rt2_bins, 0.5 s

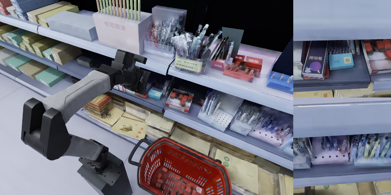R 341 -313 811, 76 -3 -65, -2 -100 2, 73. L 335 321 766, 76 1 -65, 1 -100 1, 73. Camera -102 -9 1287, 57 37 -73, 53 -85 -1

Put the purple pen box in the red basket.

0 128 128 128 128 128 128 2 139 156 78 128 98 123 4
